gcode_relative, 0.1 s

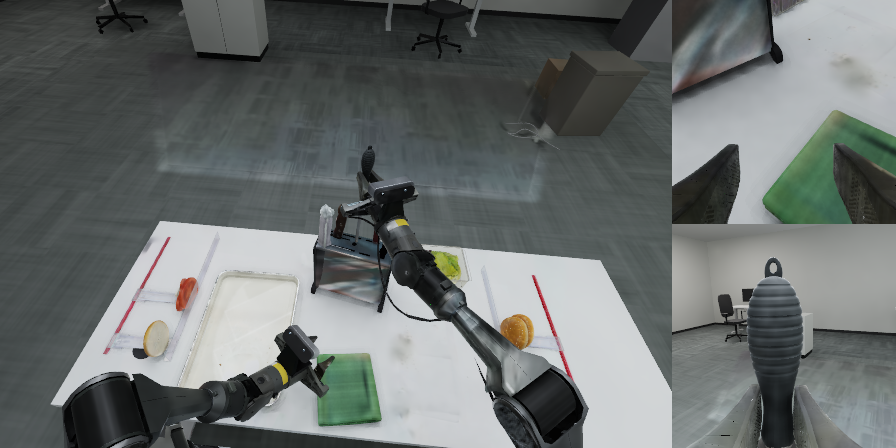R 483 -20 446, 90 40 14, 41 -91 -3, 18. L 230 50 126, 63 -61 -49, -69 -72 0, 54. Camera -57 24 897, 66 2 -75, 6 -100 3

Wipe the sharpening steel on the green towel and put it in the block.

T1 G91 G1 X-0.5 Y0.7 Z-0.3 A0.0 B0.0 C0.0 S0.0
T2 G91 G1 X-0.1 Y0.5 Z-1.5 A0.3 B0.2 C0.0 S55.3
